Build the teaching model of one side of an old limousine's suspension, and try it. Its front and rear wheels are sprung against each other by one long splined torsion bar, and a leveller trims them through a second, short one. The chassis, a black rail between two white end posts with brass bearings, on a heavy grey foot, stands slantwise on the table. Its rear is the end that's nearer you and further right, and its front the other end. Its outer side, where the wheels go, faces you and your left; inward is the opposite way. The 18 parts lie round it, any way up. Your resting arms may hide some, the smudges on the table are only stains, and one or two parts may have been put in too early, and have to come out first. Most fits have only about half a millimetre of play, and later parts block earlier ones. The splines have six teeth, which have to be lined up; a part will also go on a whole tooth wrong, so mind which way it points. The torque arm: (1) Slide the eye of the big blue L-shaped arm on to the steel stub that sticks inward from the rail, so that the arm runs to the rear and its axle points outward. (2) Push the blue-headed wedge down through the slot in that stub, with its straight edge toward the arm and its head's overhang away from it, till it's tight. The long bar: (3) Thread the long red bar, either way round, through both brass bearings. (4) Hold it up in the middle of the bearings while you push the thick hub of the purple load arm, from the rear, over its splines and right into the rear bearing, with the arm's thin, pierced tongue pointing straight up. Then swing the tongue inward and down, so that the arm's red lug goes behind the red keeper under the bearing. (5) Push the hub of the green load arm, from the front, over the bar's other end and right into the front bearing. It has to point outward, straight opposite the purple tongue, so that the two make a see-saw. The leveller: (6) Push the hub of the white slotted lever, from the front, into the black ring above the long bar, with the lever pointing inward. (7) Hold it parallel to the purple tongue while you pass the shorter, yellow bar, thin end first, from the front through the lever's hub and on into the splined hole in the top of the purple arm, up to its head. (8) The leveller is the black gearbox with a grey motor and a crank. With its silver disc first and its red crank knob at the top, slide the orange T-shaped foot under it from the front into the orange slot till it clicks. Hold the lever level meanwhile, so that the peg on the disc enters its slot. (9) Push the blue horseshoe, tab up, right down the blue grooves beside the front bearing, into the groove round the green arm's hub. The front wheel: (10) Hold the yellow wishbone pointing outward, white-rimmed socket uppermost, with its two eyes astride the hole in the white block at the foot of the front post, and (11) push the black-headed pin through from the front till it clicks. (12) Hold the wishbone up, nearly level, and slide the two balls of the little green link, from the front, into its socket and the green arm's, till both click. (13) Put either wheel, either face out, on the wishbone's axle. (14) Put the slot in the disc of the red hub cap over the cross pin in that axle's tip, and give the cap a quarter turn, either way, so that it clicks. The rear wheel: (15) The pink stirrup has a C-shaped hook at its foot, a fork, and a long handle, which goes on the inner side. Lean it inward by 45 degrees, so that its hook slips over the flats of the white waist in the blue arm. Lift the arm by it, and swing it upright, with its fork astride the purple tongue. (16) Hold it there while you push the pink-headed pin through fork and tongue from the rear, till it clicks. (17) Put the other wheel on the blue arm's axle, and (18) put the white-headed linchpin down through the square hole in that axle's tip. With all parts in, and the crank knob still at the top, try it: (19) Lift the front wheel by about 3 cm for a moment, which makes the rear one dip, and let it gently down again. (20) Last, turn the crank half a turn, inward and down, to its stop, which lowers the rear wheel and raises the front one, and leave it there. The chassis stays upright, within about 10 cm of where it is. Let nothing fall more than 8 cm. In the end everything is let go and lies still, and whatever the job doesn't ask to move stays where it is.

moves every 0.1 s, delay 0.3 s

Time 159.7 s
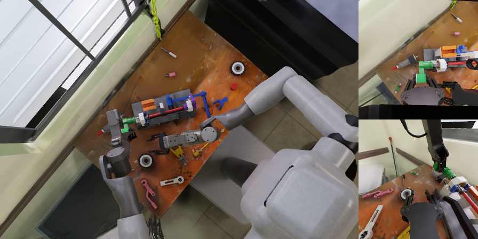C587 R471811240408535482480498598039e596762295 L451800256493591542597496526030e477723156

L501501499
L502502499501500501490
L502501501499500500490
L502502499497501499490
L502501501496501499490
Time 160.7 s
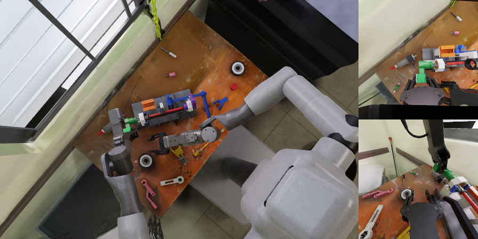C587 R471811240408535482480498598039e596762295 L453800256494592539596495526030e476720157

L504502500
L506503499
L505502500
L505502501
L502502500
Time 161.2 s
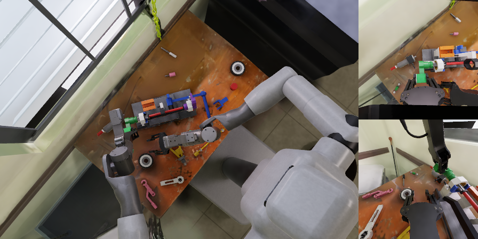C587 R471811240408535482480498598039e596762295 L453800256492591541597497526030e476718157

L502502500
L502502500
L502502500
L502502500
L502502500
L501501500
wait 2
L501498500
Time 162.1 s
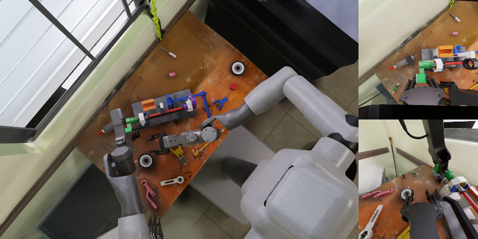C587 R471811240408535482480498598039e596762295 L454800256493591541597496525030e476718157

L502496500500500501490
L502494500500499502490
L501493500500499502490
L500495500
L499497500
L500499500
L503499501
